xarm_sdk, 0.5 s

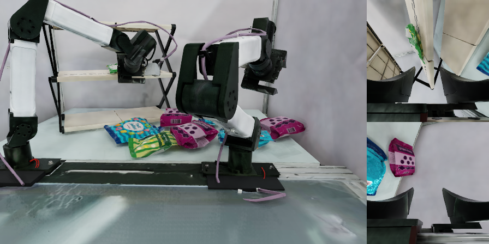R 205 -450 240, 84 -39 -37, 26 -30 92, 84. L 376 110 244, 89 30 -34, -34 -7 -94, 68. Camera -605 -178 324, 96 4 -28, 4 -100 0
right.set_servo_cartesian([204.7, -450.1, 239.5, 112.1, -8.8, 61.5])
right.set_gripper_position(850)
left.set_servo_cartesian([375.9, 110.0, 244.3, -110.1, 2.1, -71.9])
left.set_gripper_position(685)

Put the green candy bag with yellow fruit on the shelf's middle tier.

right.set_servo_cartesian([204.7, -450.1, 239.7, 112.1, -8.9, 61.5])
left.set_servo_cartesian([308.3, 92.2, 208.3, -114.9, 2.6, -93.2])
left.set_gripper_position(846)
